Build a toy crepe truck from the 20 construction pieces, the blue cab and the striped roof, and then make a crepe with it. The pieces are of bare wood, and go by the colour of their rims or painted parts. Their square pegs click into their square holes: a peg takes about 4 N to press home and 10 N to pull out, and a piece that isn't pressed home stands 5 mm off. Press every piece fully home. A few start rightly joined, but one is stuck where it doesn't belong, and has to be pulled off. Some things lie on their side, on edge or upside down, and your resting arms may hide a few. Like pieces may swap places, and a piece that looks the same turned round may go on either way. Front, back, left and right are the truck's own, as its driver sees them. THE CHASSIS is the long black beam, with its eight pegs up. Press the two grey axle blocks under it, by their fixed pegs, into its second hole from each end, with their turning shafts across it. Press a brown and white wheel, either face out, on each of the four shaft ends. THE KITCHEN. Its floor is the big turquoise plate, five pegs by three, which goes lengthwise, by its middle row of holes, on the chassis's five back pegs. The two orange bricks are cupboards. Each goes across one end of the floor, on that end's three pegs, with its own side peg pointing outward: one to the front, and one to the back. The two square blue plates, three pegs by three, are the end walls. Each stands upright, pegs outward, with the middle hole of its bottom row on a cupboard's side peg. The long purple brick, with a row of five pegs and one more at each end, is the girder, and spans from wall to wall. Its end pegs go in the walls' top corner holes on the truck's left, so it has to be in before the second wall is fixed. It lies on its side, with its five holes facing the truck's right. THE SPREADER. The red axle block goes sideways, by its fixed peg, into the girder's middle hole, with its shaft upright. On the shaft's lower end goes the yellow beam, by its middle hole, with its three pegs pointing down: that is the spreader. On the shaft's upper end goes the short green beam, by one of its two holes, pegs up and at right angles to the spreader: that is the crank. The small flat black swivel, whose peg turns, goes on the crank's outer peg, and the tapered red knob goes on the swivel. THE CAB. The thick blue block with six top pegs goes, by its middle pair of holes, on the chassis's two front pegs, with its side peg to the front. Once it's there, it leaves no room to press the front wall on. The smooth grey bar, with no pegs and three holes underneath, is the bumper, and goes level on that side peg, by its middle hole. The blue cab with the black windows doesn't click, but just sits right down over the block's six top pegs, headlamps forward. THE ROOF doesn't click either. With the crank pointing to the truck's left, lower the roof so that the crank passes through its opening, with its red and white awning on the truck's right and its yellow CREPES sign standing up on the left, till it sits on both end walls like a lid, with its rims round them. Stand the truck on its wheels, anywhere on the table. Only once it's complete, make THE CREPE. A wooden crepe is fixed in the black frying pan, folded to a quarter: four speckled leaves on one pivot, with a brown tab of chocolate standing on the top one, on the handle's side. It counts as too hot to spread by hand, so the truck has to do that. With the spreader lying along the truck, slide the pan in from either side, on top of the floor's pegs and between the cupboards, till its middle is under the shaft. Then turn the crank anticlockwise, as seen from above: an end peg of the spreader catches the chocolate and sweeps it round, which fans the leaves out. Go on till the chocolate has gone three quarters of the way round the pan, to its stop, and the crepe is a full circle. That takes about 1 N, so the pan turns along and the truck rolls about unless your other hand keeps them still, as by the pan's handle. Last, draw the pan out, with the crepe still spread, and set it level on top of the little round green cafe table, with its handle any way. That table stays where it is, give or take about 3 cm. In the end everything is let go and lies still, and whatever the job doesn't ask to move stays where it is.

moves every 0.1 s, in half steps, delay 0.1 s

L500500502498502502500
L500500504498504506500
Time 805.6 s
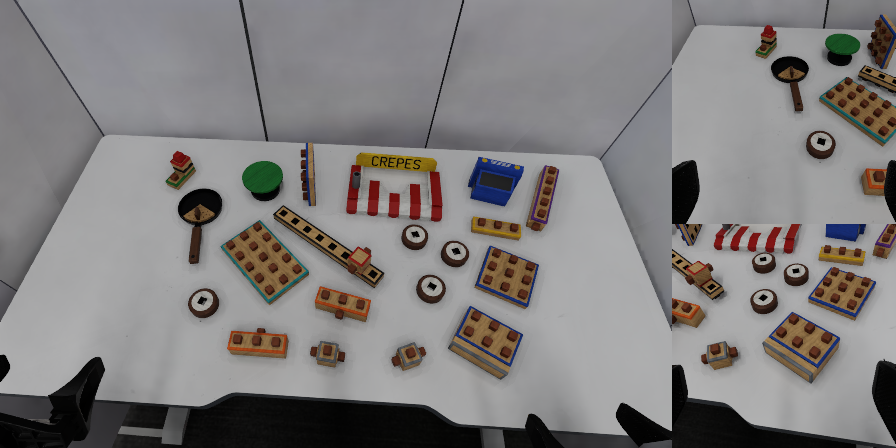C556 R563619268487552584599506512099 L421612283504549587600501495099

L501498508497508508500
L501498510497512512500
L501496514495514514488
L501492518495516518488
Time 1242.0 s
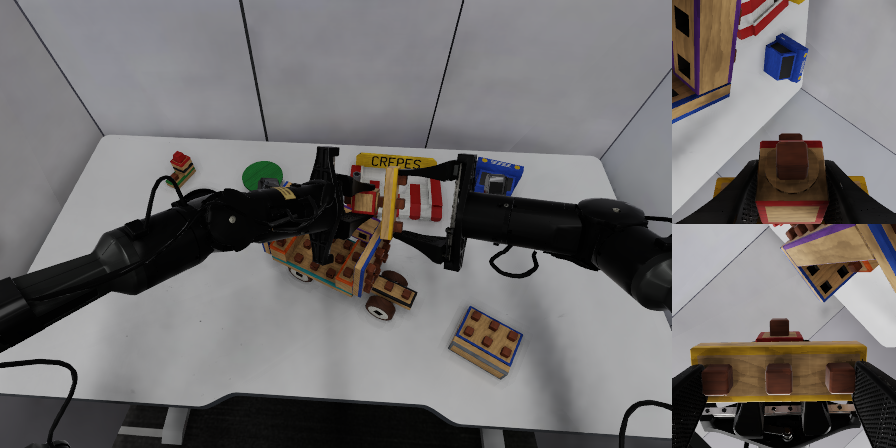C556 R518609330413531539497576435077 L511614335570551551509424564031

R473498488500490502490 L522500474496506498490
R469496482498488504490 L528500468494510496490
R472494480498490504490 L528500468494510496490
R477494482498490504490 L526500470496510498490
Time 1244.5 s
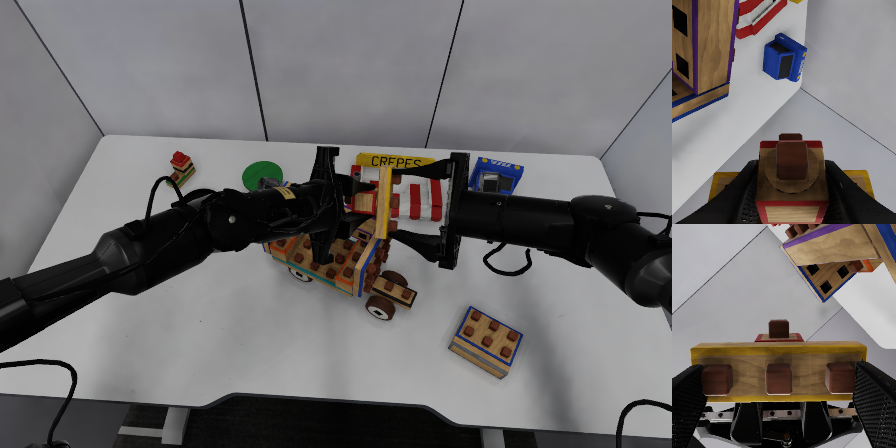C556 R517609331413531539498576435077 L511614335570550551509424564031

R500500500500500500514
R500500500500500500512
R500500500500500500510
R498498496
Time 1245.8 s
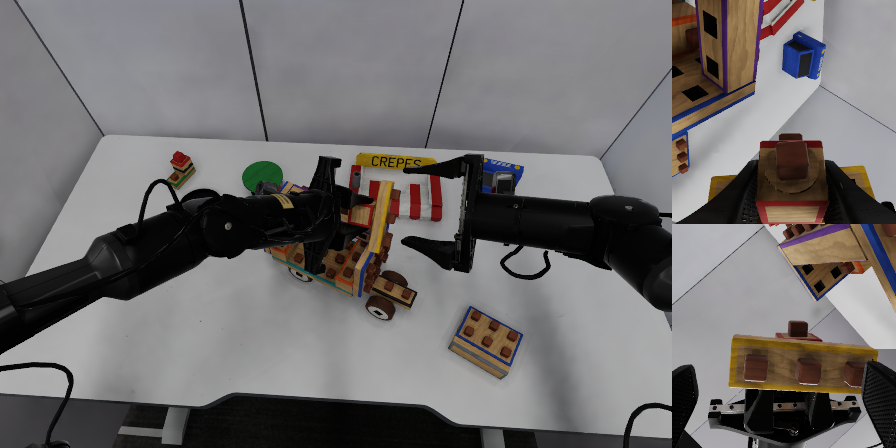C556 R521608328413533537503578438088 L509616331569556546520424562031

R506504494523478482500 L416486500514506527490
R502510496525476480500 L404490499514506531490
R502516498524476478500 L398494498517506535490
R502518500519480483500 L416494500514502529490
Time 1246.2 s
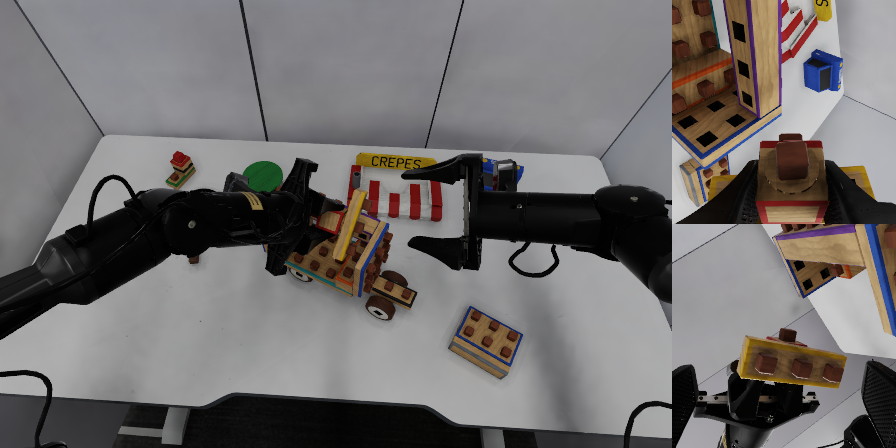C556 R521608327413537532517585450088 L497616329562564545536426557031

R502518500519478483500 L414492500516504531490
R502520498521476482500 L408492501517504533490
R502516500517480485500 L420490504514502525490
R502518498519478483500 L418490500514504527490
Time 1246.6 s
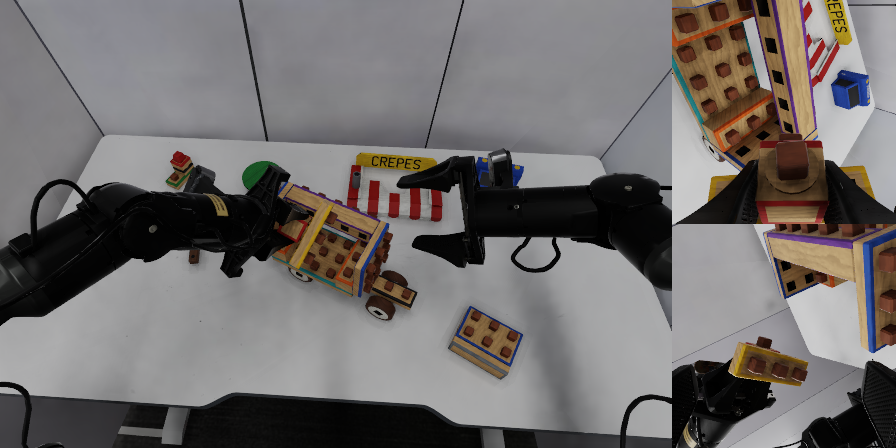C556 R521610327413542527531588463088 L484616327553572546552430550031

R500518498521476480500 L412492499516506531490
R500518498517480485500 L426492498514506525490
R498518496517480483500 L420492498514506529490
R498520496519478483500 L411492497514506531490
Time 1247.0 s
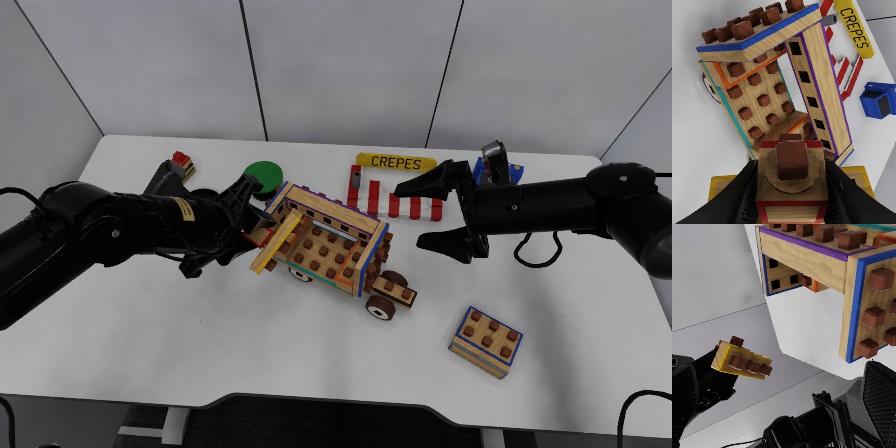C556 R522611327415547523542588477088 L473617325544577547565437543031

R498516498517480485500 L421492496514504527490
R498518498519478483500 L415492496516506529490
R498518498521476480500 L410492497516506531490
R500516498517480483500 L422492500516504527490
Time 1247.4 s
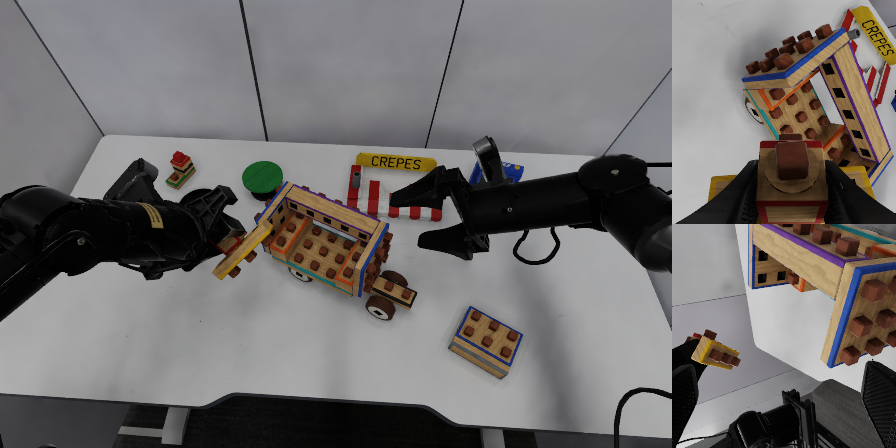C556 R521613326417552519552585491088 L462617323535580549576446535031

R500518498519478483500 L419492496516506529490
R500520498521476480500 L411492495517506533490
R500518500517480485500 L423492496514504527490
R502518500517480483500 L419492494514506529490
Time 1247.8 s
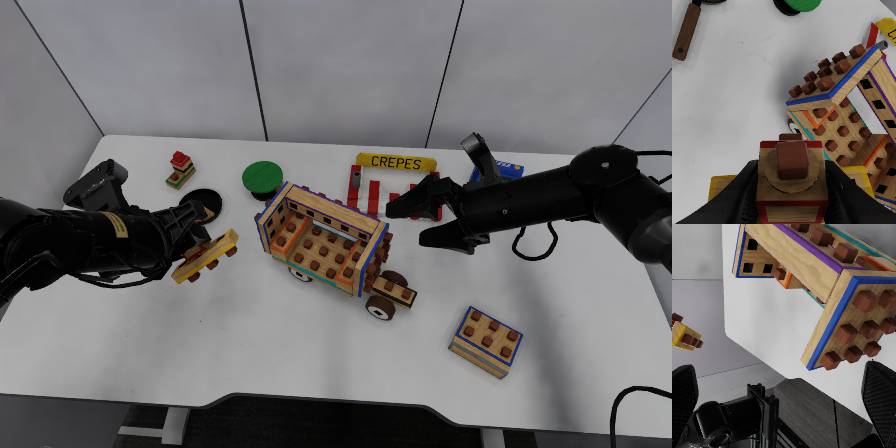C556 R521615326420558516560580508088 L450616322525582552586457527031

R502520500519478481500 L413492492514506531490
R500518500517480483500 L423492494512506527490
R500518500519480483500 L419492494514506529490
R500520500521478480500 L411492493516506531490
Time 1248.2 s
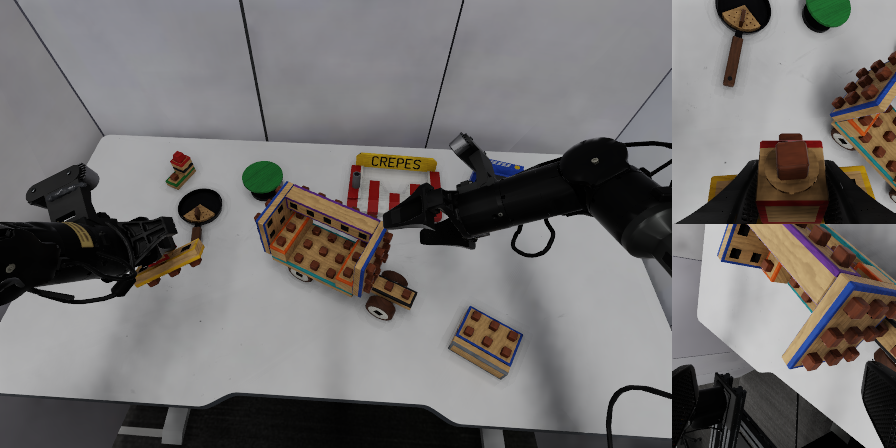C556 R521617325424564514565573523088 L439616320516582554593470520031

R500518502519482483500 L421492496516506529490
R502520504521480480500 L421492494516506529490
R502520506524478478500 L419490492516506531490
R503520508530474476500 L421490492516506531490
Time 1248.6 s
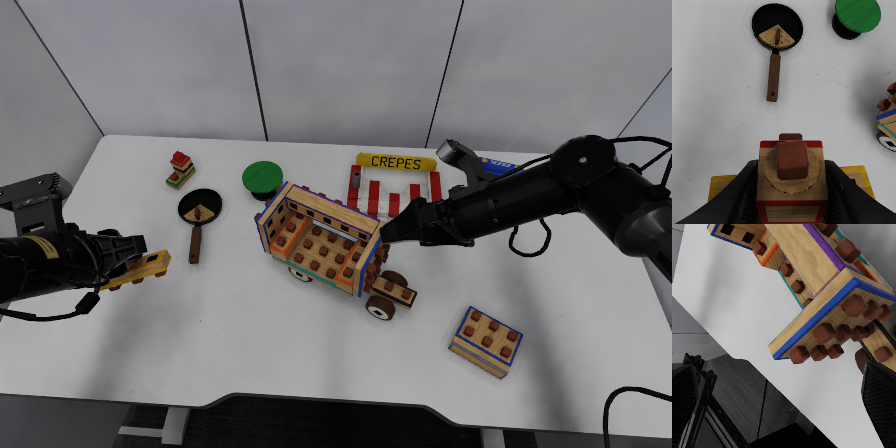C556 R520619323429569511567563538088 L427617318506582558598484512031

R503522512532474476500 L433488493516506527490
R503520512532474474500 L446488496514504521490
R503520512532472474500 L456488495511502517490
R503520510532472474500 L464486497511500513490
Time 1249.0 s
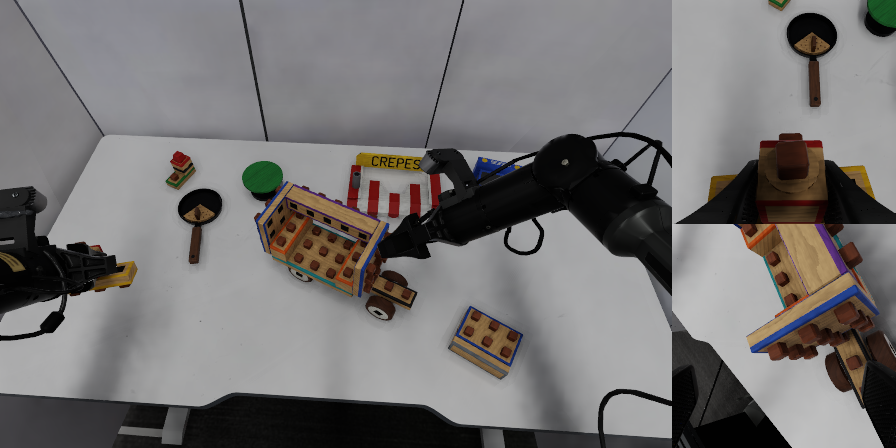C556 R520622323436576511566547558088 L417617316498580560600498506031

R503520510534474473500 L470486498511498511490
R503520510534474473500 L478486502511496507490
R505518510534474473500 L484486505510496503490
R505516508532476476500 L486486507510494501490
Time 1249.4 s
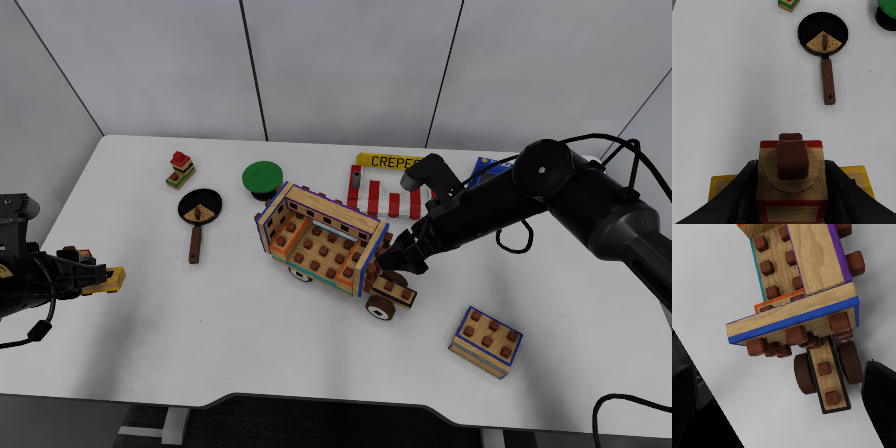C556 R519625323445582515560527575088 L415617314495579561600503504031

R505512508530476478500 L486486507508494501490
R503510508525480482500 L488486507508494501490
R501510510523484484500 L488486505508494501490
R499514510517488489500 L490488505508494501490
